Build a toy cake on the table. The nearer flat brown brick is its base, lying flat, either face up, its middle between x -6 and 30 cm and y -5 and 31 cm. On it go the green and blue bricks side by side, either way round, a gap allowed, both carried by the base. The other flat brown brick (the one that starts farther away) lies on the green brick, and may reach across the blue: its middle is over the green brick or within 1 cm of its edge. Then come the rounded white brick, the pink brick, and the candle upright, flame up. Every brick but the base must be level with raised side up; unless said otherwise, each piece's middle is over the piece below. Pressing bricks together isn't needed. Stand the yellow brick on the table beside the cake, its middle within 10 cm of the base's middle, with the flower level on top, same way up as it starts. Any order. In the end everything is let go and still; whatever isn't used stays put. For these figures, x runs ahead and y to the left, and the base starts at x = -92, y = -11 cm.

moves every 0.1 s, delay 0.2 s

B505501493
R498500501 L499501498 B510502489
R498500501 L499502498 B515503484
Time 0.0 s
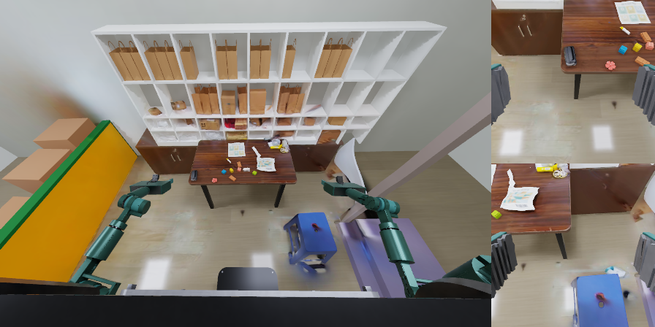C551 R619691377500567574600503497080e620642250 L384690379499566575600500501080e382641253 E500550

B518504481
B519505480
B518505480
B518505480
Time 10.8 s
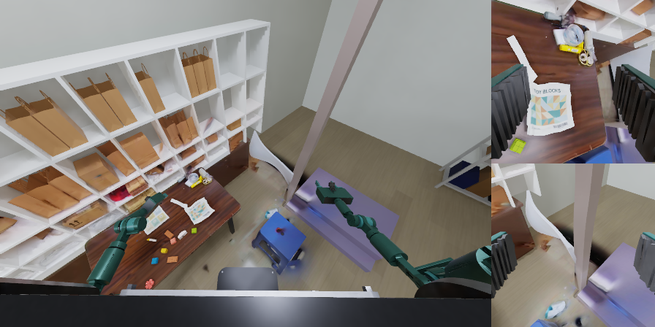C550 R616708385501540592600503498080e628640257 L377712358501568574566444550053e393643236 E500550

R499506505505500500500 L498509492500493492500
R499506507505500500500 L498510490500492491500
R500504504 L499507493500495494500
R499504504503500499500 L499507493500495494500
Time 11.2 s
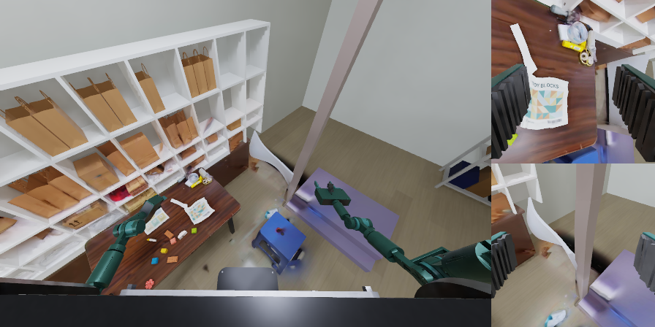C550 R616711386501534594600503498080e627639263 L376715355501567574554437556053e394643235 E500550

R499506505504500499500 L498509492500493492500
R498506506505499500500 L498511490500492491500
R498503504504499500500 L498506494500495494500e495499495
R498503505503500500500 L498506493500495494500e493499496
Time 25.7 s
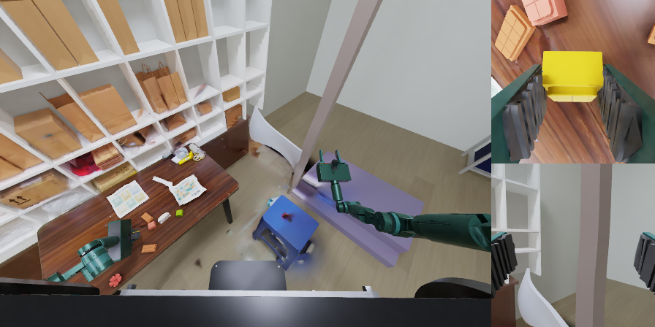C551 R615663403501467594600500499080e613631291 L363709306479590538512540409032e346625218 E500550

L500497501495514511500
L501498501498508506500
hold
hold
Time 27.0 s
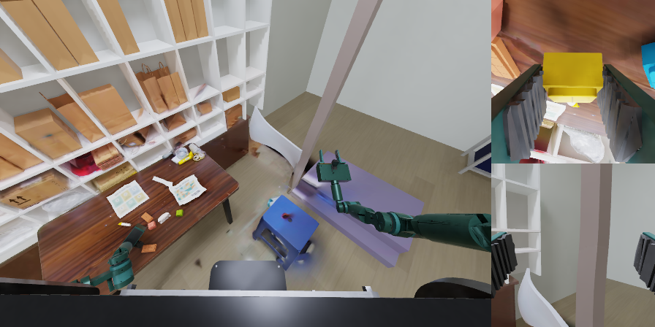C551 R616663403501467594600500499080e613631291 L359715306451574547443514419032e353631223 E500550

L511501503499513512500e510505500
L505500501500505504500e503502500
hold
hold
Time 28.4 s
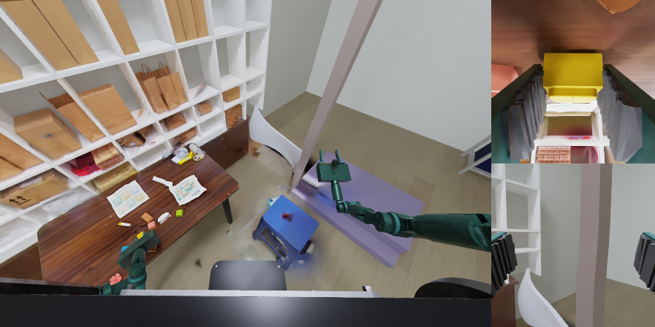C551 R616663403501467594600500499080e613631291 L364721307448566554427500431038e360635225 E500550

hold
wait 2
L500486500
L500471500
L496471486498493496516
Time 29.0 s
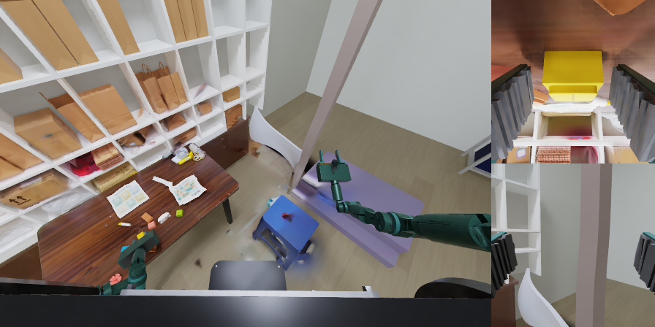C551 R616663403501467594600500499080e613631291 L365719308449567554427500432049e359634223 E500550

L492477473496486492516
L492479470495484490509
L491479470495484491500
L495488482497491495500
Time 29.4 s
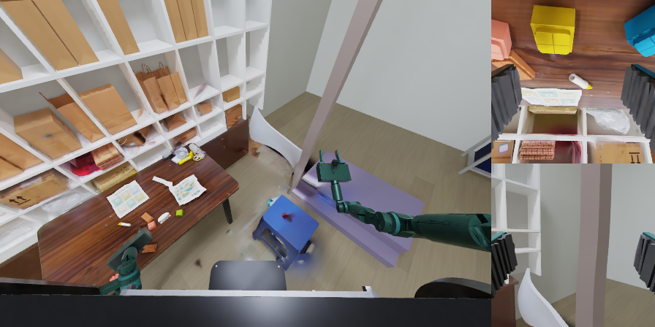C551 R616663403501467594600500499080e613631291 L362707299448574543439503421065e357631218 E500550

L499498494
hold
hold
hold
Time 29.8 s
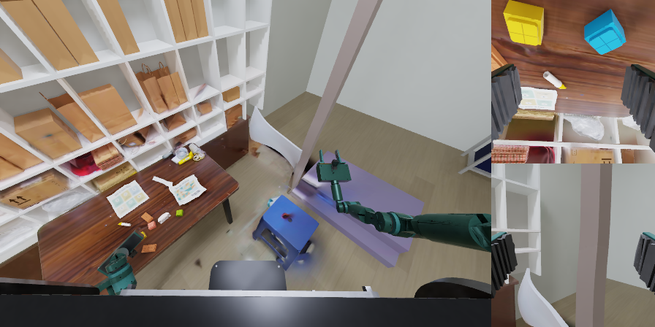C551 R616663403501467594600500499080e613631291 L360704295448577537446503416065e357630215 E500550

hold
L499502498500498499500e500500499
L495507491498494496500e500499496
L490513481496490492500e498496492
L488517472495485489500e497494488
L487520465495480486500e498492485
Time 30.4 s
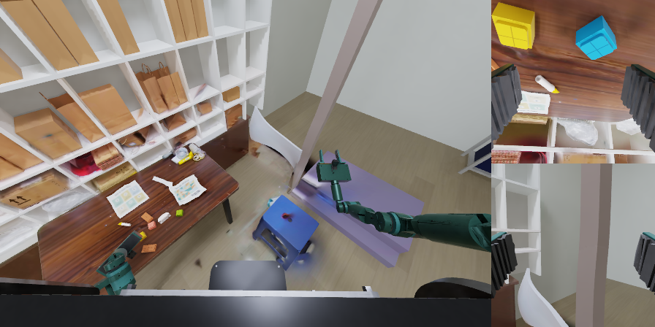C551 R616663403501467594600500499080e613631291 L358707291450581530453504412065e357629213 E500550

L489519462495477484500e497491482
L492516461496475482500e497489481
L496512463498473481500e498488480
L498507466499471482500e498487479
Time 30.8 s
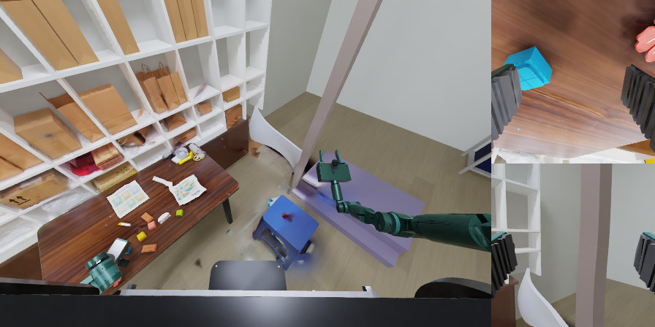C551 R616663403501467594600500499080e613631291 L353715275465593509486504401065e355625206 E500550

L500502472500471482500e498487481
L500497479502473483500e499487481
L500493486503475486500e500487482
L499492492503478488500e500489486
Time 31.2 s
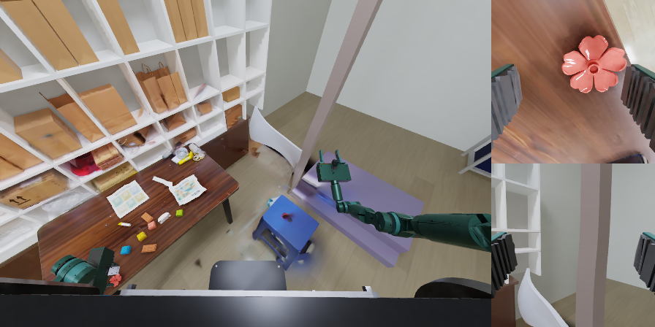C551 R616663403501467594600500499080e613631291 L352716263490599499529503404065e354620198 E500550

L498491496504481490500e500491488
L498492499503486493500e500492490
L499495499502492496500e500496495
L500499500501497498500e500499498
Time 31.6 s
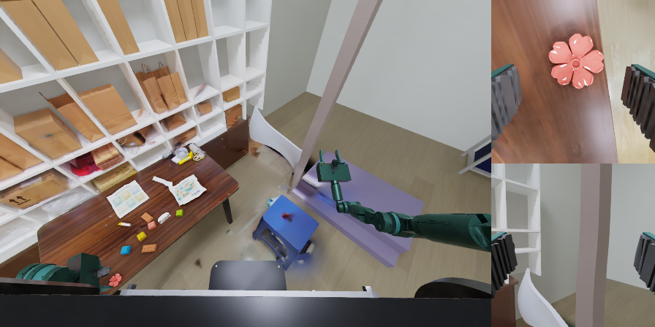C551 R616663403501467594600500499080e613631291 L352712261504600503555500416065e354616193 E500550

hold
hold
hold
hold
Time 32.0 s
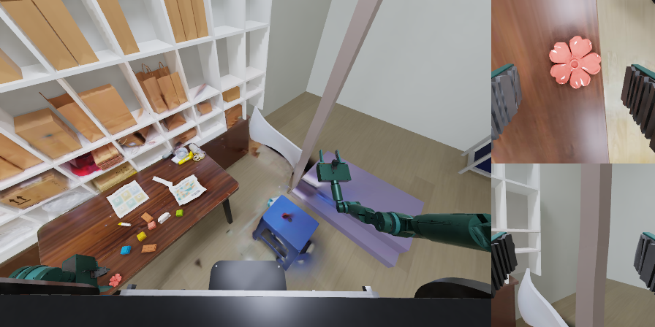C551 R616663403501467594600500499080e613631291 L352712261506600504557500418065e354615192 E500550

L501506500
L502512500
L502514500
L502512500
L501511501
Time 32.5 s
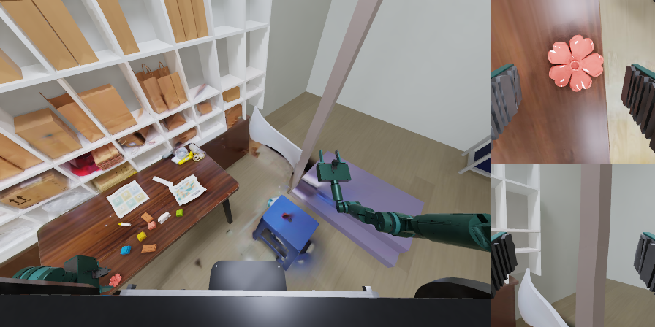C551 R616663403501467594600500499080e613631291 L352715261506600504558500418065e355616192 E500550

L500513501
L500514500
L501515500
L501509501
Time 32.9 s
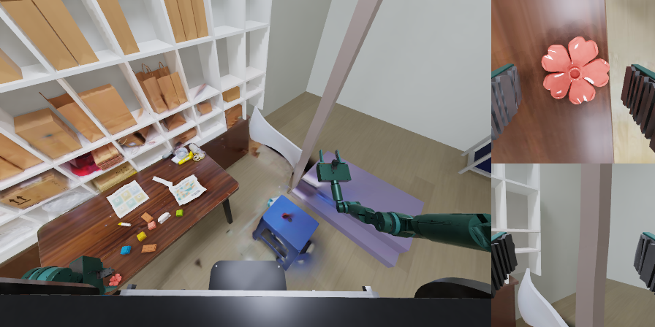C551 R616663403501467594600500499080e613631291 L352720261506600504558500418065e357618194 E500550

L501503501500500501475
L500501500500500501475
L500500500500500500483
L500500500500500500494
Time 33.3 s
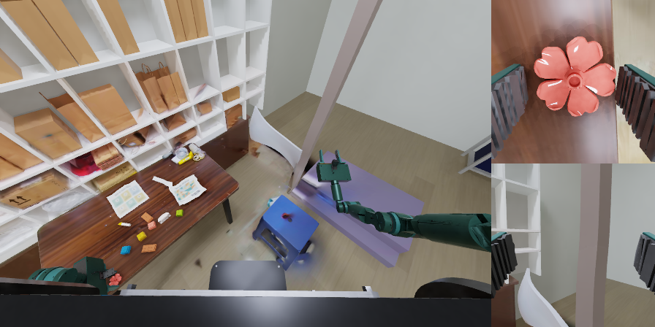C551 R616663403501467594600500499080e613631291 L352723261505600504557500418046e358619194 E500550

hold
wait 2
L500486500500500500506
L500471500
L502466518499506500500
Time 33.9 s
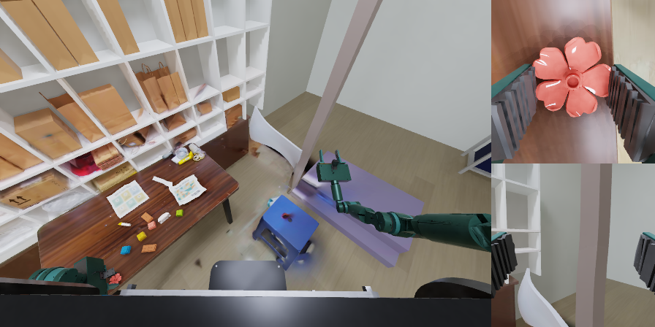C551 R616663403501467594600500499080e613631291 L353721262506600505557501418044e356619195 E500550

L503467538500512500500
L505465547501514500500
L505465546500514500500
L502481526500508500500
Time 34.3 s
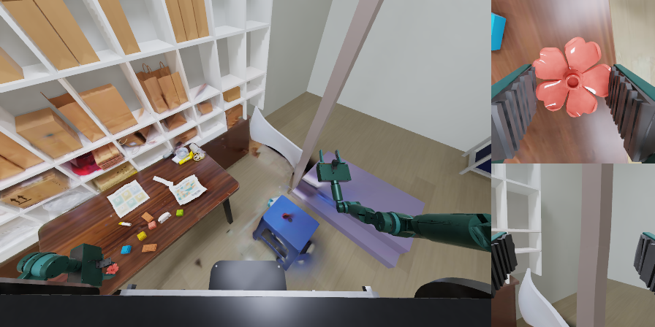C551 R616663403501467594600500499080e613631291 L354706274506600503546500411043e349619201 E500550

L500495509
hold
hold
hold
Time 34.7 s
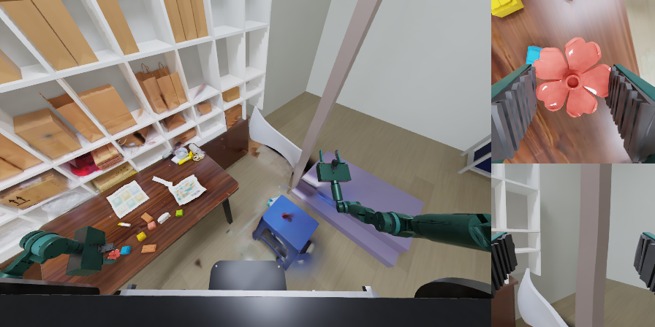C551 R615663403501467594600500499080e613631291 L355700282506600504539501408043e344621210 E500550

L499505507e502506507
L499517524e510520523
L502528544e518532542
L507530556e523535554
L509524552500501500500e522527552
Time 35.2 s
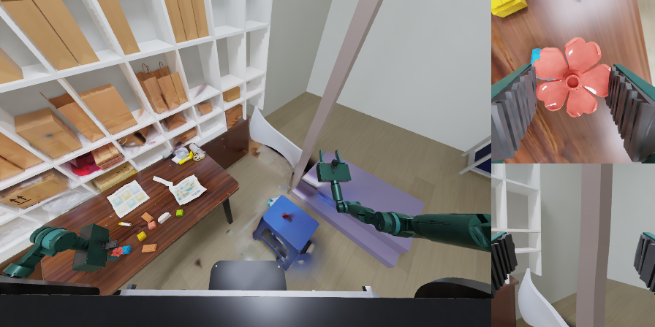C551 R615663403501467594600500499080e613631291 L355707290506600503539500408043e348627218 E500550

L508513537e515516536
L504504516e506506514
L501501503
hold
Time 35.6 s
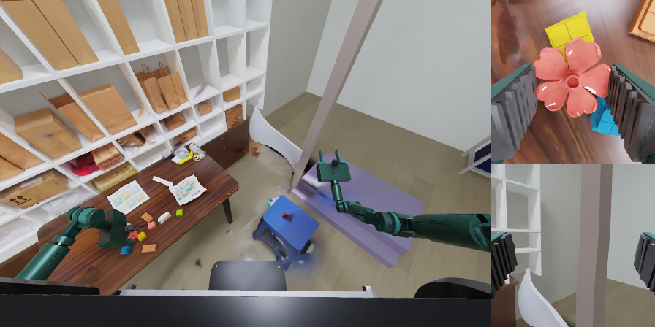C551 R616663403501467594600500499080e613631291 L358713306507600504538501408043e354635233 E500550

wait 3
L505504502501501499500
L510507504501501498500
L512507505
L511506504501501498500
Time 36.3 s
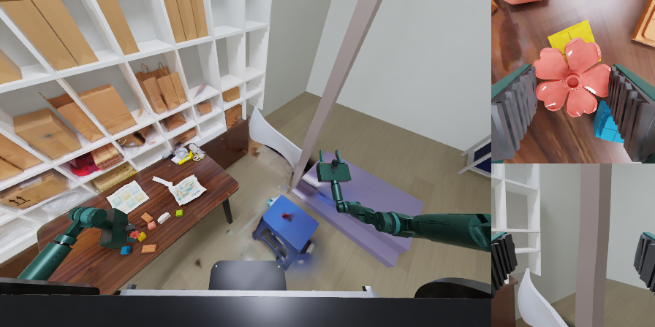C551 R615663403501467594600500499080e613631291 L360715306508600503537500407043e355636234 E500550

L506506502
L500505500
L500503500500500500518
L501501501500500500518
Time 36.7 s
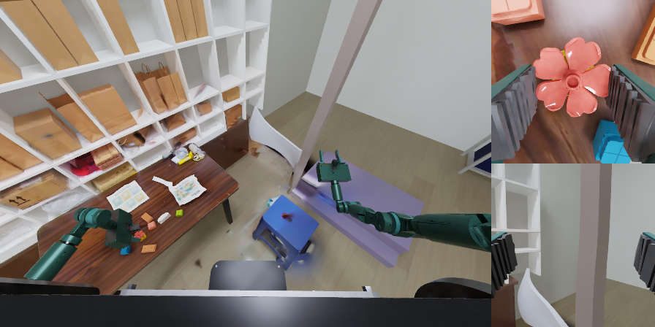C551 R616663403501467594600500499080e613631291 L362717307509599504536501407043e357636234 E500550

L500501500500500500510
hold
hold
hold
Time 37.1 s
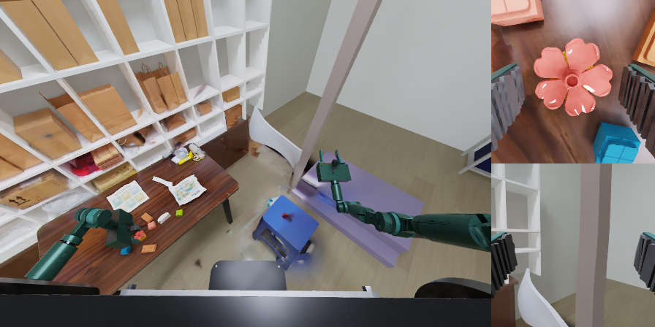C551 R616663403501467594600500499080e613631291 L363717307510599504537501407061e357636235 E500550

L500485500
L500470500
L510469504501504494491
L521471509502509487491
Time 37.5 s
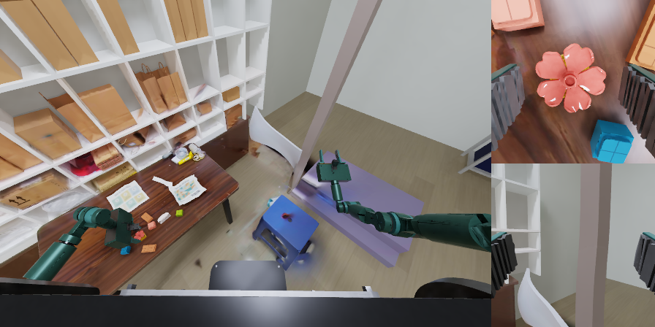C551 R616663403501467594600500499080e613631291 L364711307510599504536500407061e356636235 E500550

L514484507502506491495
L502496503
hold
hold
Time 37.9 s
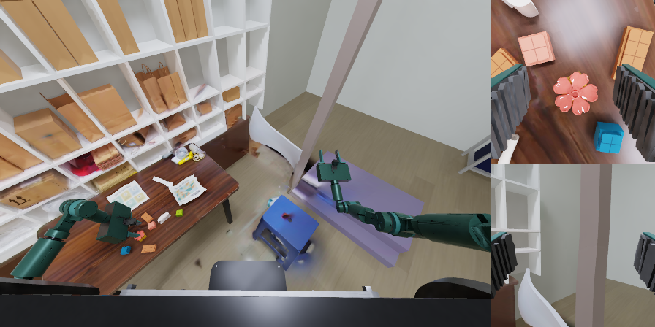C551 R616663403501467594600500499080e613631291 L368704310521598505529499404053e354635237 E500550

hold
L507504506500500499500e505504506
L524511522501502495500e515510521
L545516541502506491500e527515538
L560516552503508489500e536515550
L566510556505509488500e538511552
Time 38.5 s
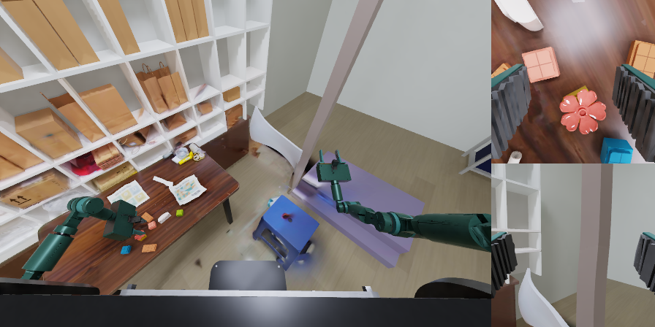C551 R615663403501467594600500499080e613631291 L377708318528596505525498403053e359637245 E500550

L561504549504508490500e533505546
L540499532502505494500e521501531
L516499512501502497500e508500512
L503500503
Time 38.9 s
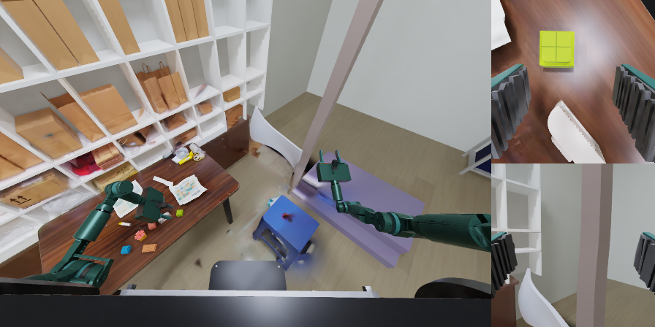C550 R614660409500467594600500500080e612628297 L401707341542591506515500401053e371638264 E500550

hold
hold
hold
L500506500
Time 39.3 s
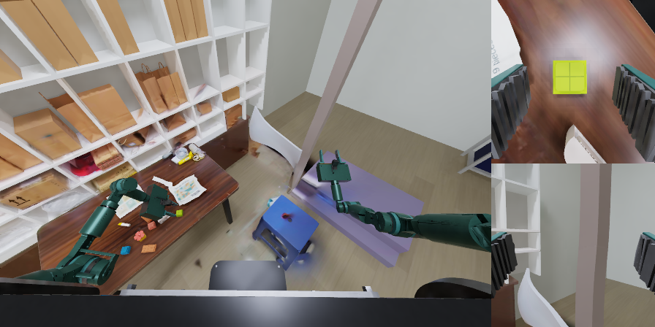C551 R616663403501467594600500499080e613631291 L403711337543590506513500401053e373641264 E500550

L501512501501500501500
L502514502
L502512502500499500500
L502511501
L502513501
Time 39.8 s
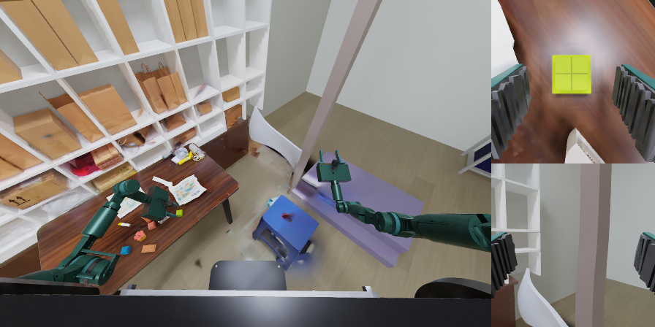C551 R616663403501467594600500499080e613631291 L403716338542590506514500401053e374641264 E500550

L503514500
L503514500
L502510500
L501504501500500500474
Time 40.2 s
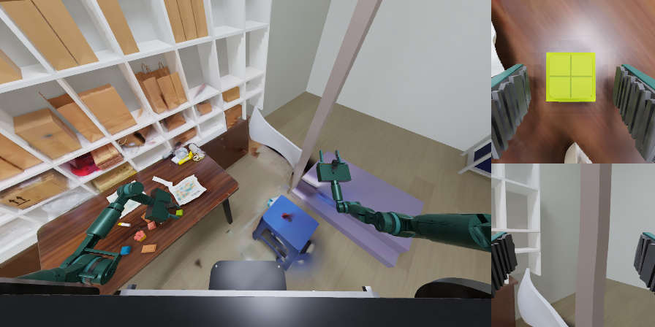C551 R616663403501467594600500499080e613631291 L404721338542590506514500401053e375641264 E500550

L500501501500500500474
L500500500500500500483
L500500500500500500494
L500501500500500500495
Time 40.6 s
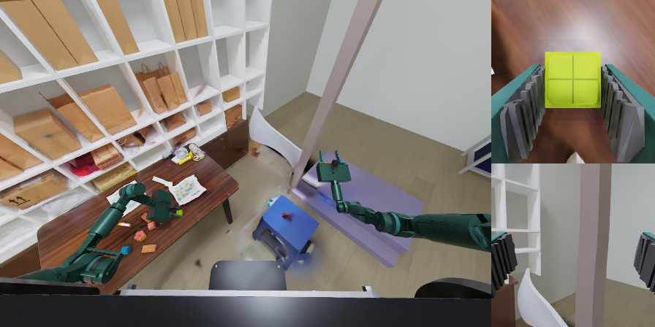C551 R616663403501467594600500499080e613631291 L404722338542590506514500401032e376641265 E500550

L500501500500500500495
L500500500500500500495
L500485500500500500505
L500471499
L491467482500502500500
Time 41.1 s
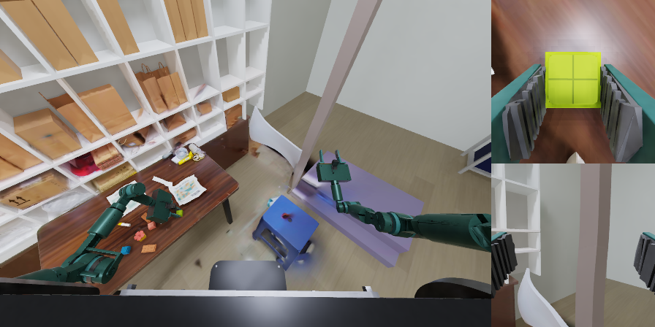C551 R616663403501467594600500499080e613631291 L405720338542590506514500401032e375641263 E500550

L482466464500504500500
L477468457499505500500
L479467459500505500500
L488482476
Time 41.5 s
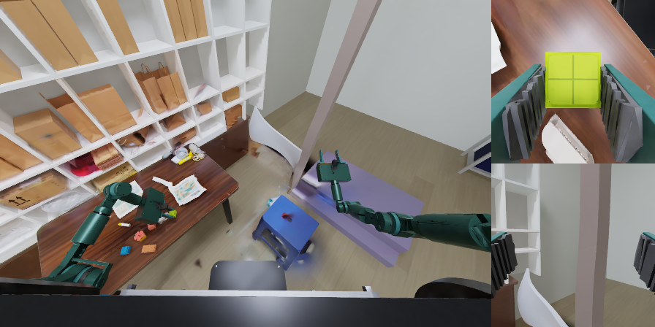C551 R615663403501467594600500499080e613631291 L399705327543590504508501400032e369641256 E500550

L496497493
hold
hold
hold
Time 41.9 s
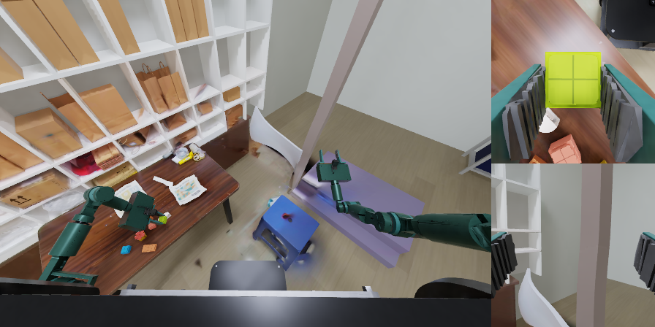C550 R614660409500467594600500500080e612628297 L394697324542591504508501400032e365637251 E500550

L496506492e498500492
L488519473500500499500e493498473
L478531452499501499500e488494454
L470534440e486489446
L469529441e487487448
